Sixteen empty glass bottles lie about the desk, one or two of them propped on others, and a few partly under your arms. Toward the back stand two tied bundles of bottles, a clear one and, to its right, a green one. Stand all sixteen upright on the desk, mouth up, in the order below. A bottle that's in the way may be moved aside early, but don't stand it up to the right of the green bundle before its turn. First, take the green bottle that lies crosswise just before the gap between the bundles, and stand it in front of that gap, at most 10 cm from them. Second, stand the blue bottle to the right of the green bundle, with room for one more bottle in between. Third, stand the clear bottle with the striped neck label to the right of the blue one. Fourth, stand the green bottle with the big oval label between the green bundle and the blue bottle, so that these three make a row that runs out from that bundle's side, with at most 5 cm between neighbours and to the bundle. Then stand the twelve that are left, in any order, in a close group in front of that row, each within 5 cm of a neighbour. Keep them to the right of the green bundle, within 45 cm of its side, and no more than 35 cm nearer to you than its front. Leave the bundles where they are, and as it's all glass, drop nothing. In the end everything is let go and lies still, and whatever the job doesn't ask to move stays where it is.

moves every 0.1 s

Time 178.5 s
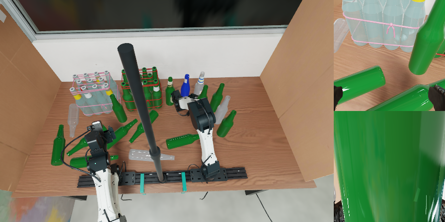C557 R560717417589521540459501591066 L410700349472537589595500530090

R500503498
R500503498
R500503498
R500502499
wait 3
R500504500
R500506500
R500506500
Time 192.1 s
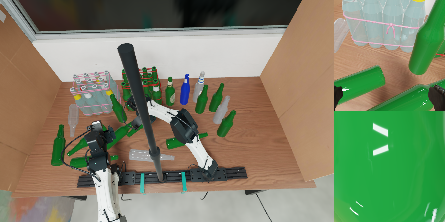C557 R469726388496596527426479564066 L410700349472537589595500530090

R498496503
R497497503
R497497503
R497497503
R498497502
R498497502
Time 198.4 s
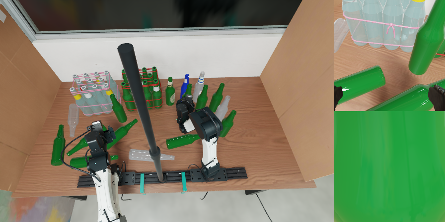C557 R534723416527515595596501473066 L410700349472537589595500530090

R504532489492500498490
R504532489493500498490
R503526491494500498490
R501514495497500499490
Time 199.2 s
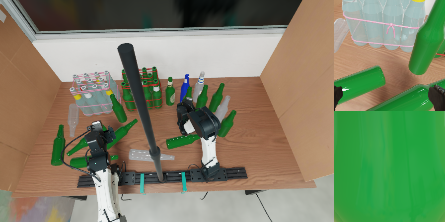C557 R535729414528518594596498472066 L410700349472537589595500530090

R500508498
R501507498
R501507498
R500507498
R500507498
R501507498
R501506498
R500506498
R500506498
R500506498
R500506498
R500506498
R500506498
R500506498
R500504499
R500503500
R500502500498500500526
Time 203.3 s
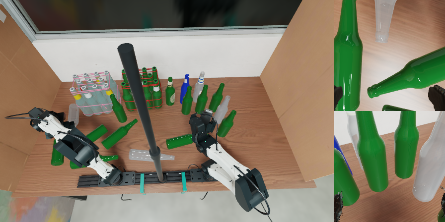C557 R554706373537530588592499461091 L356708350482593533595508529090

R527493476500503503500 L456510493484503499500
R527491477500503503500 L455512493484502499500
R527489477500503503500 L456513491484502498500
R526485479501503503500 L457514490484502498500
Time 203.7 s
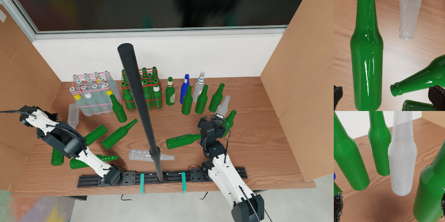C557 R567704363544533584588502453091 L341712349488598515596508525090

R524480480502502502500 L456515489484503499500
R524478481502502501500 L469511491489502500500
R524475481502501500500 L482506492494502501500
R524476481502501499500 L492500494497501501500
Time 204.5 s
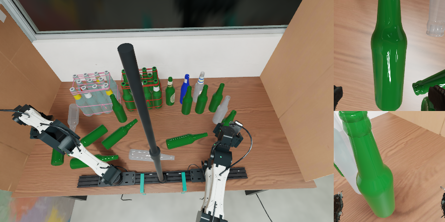C557 R585702350556539573579501439091 L332715348489599505597510522090

R512488490498499498500 L498503497
R504486497500496497500 L499502499
R503486499501495497500
R504487499500496498500
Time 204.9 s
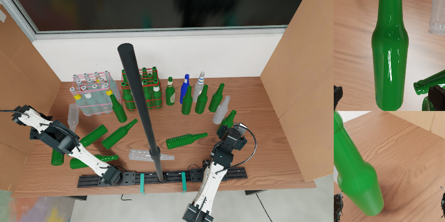C557 R591704345560542568576499435091 L331715347490599504597509522090

R506487498500498498500
R504487500500497498500
R503486499501497498500
R504485499501497497500
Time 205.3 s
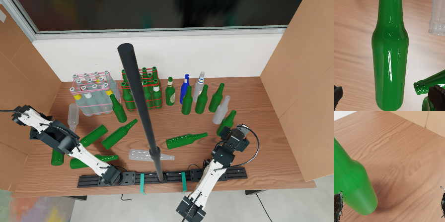C557 R593705344561544566574498433091 L331715347490599504597509522090

R504485500501497497500
R503486500501497497500
R501485502501497497500
R499483503502497496500
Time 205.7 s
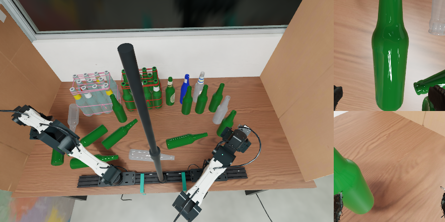C557 R595706343561546565574498433091 L331715347490599504597509522090

R499483503502497496500
R499482503502497496500
R499482503502497496500
R499482503502497496500
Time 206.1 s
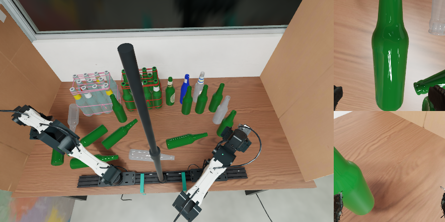C557 R595704343561545566574498433091 L331715347490599504597509522090

R499487502502498497500
R499494501
R500497500
R500497500
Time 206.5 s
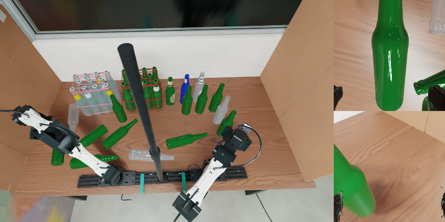C557 R594702344560543567576497435091 L331715347490599504597509522090

R500498500
hold
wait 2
L503512496
L506525492500499499500
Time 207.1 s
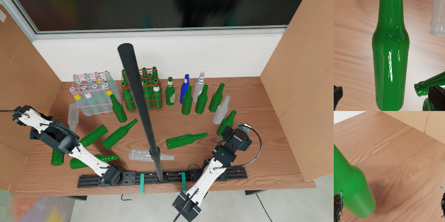C557 R594701344560543568576497435091 L331718347490599504597509522090

L509538489
L507537489
L504532492500499499500
L504528493
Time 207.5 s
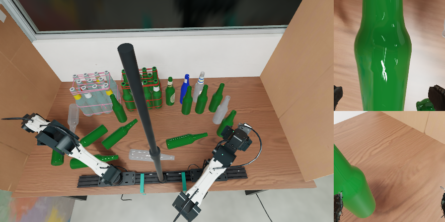C557 R594701344560542568576497435091 L332731345491600503597508523090

L503526495499500499500
L505523495
L504523495498500497500
L504523495
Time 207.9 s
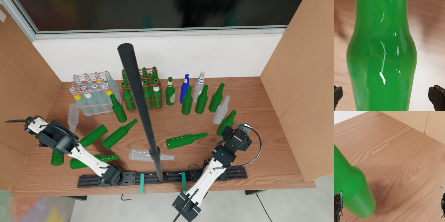C557 R594701344560542568576497435091 L332736345491600503597508523090

L504522495
L504520494
L504516495
L502513497500501500500
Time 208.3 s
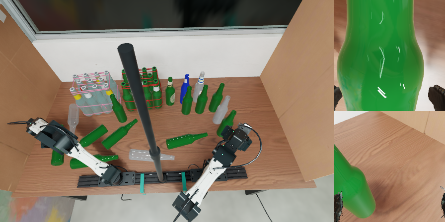C557 R594701344560542568576497435091 L331740345491600503597508524090

L500511499
L499509499500501501500
L498508499
L500507499
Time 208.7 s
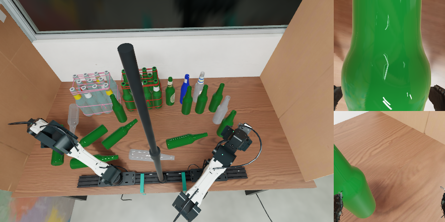C557 R594701344560542568576497435091 L330741345490599504597509523090

L501507498
L501505498
L501504498
L501504498
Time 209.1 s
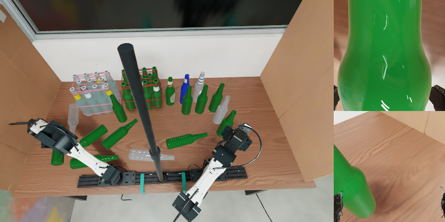C557 R594701344560542568576497435091 L330742345490599504597509523090

L501504498
L502504498
L503504497
L503503498
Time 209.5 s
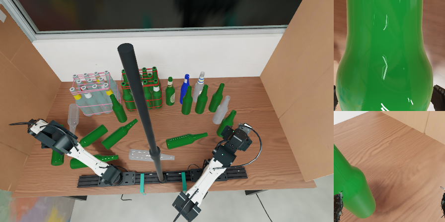C557 R594701344560542568576497435091 L330743345490599504597509523090

L501502499
hold
hold
hold
L500501500501500500460
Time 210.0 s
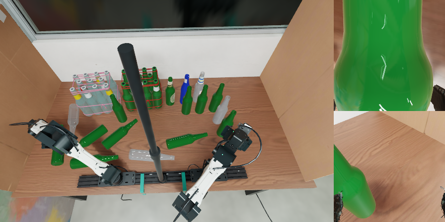C557 R594701344560542568576497435091 L330743345490599504597509523080

L500501500501500500460
L501500499500500500460
L501500499500500500460
L501500499500500500460
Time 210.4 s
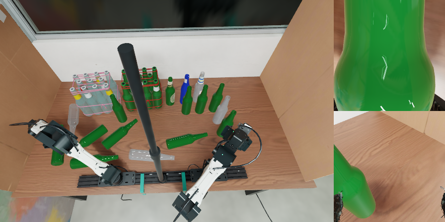C557 R595701344560542568575497434091 L330743345490599504597509523063

L501500499500500500460
L502492499
L503485499
L503476500
L501468500
L502457503
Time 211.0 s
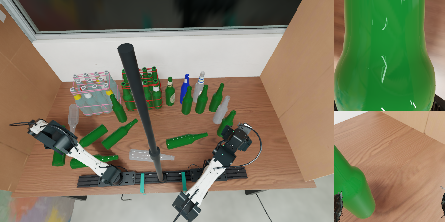C557 R595701344560542568575497434091 L334743343496600500597504522063

L499447508505501505490
L500439514508502507490
L504433518511503508490
L501441518511503509490
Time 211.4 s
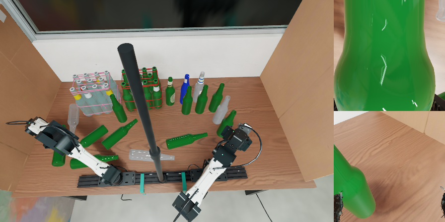C557 R595701344560542568575497434091 L337735342499600501597501522063

L496454517509503508490
L496466514507502507490
L496472513505502506490
L495472513505502506490
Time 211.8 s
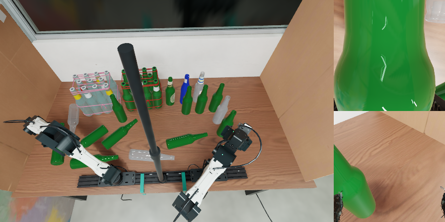C557 R595701344560542568575497434091 L338732343498600504598502522063

L495471512505502506490
L494473512505501506490
L495478509505501506490
L497488505503500503490
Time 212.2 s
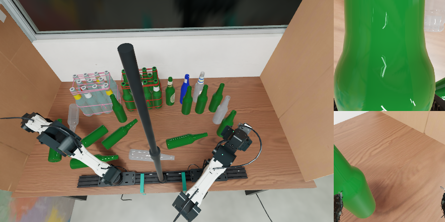C557 R595701344560542568575497434091 L336726345493599508598506521063

L500498501
L500503500
L500503500
L500503500
L500503500
L500503500
L500503500
L500503500
L500503500
L500503500
L515493503503503498490
L531484506506506497490
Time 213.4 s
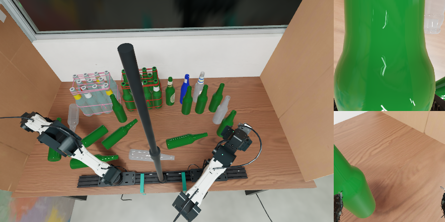C557 R594701344560542568575497434091 L337724346492599510598506520063

L543478507508508496490
L548472507510509496490
L544473506511508496490
L545478505510508495490
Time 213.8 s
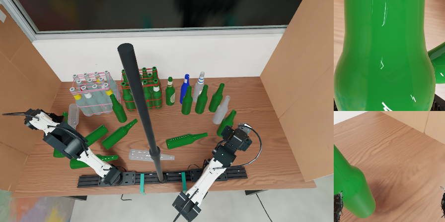C557 R594701344560542568575497434091 L349716349496598520599502513063

L547483504510508494490
L548484504510508494490
L549484504510508494490
L549483504511509494490
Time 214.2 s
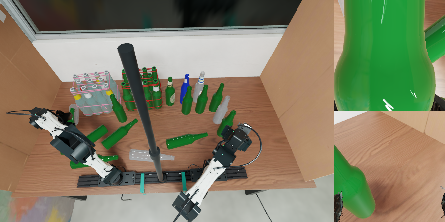C557 R594701344560542568575497434091 L362710351501596529600497505063

L549485505511508493490
L549486504511508493490
L550487505511508493490
L550488504511508492490
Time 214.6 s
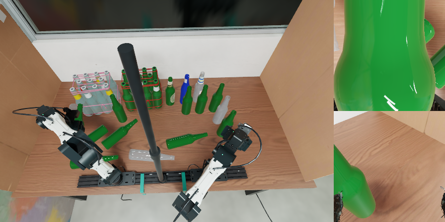C557 R594701344560542568575497434091 L375704353507592538600494496063

L550488504511508492490
L551489504511508492490
L550490505510507491490
L551491505510507490490
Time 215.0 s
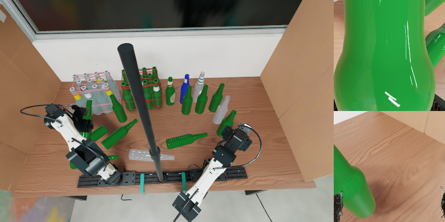C557 R594701344560542568575497434091 L387700355513588546599492487063

L551492504510507490490
L551493504510507490490
L550493505510507490490
L550494507509508490490
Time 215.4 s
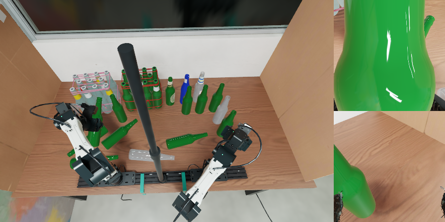C557 R594701344560542568575497434091 L403696357523582553596489476063

L549495507508508490490
L549497508508508489490
L549498508507507489490
L548499507506507489490
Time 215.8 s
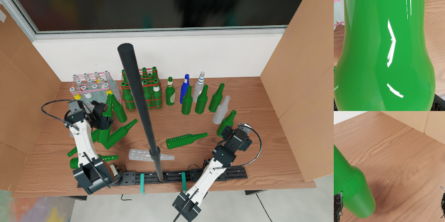C557 R594701344560542568575497434091 L417694362532576557593487464063

L549501506505508489490
L548502505504508489490
L548502505503508489490
L547503505503508489490
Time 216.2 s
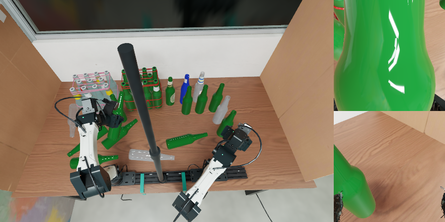C557 R594701344560542568575497434091 L432693366543569558587486453063

L547503505503508489490
L546505503502508489490
L546505502501508490490
L546505502501508490490
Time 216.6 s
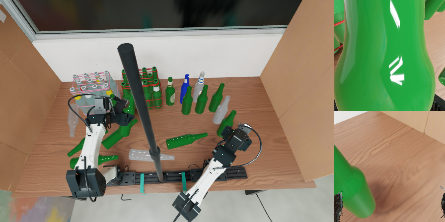C557 R594701344560542568575497434091 L446693370553562557580484443063

L545505503501508491490
L543508503500508491490
L543511504500507492490
L541514504499507493490
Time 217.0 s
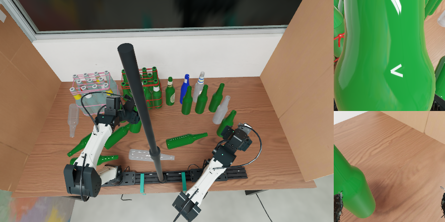C557 R595701344560542568575497434091 L461692373564554555572483433063

L541514503499507494490
L540514504499506494490
L540514504500506495490
L540515503500506495490
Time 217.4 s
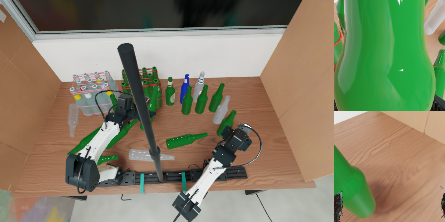C557 R595701344560542568575497434091 L476692376572547551564482425063

L540515503500506495490
L538515503500506495490
L537511505501505495490
L538507506503505495490
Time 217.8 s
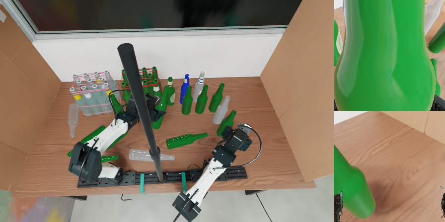C557 R595701344560542568575497434091 L490694378579540546556482419063

L538502507504505495490
L539500507504505494490
L541497508506505493490
L542494509507505492490
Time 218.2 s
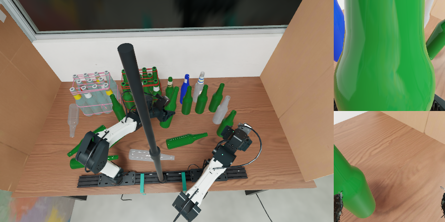C557 R595701344560542568575497434091 L502696380584535542550483415063

L542496508506505493490
L542498508506505493490
L542498508506505493490
L542498507507505492490
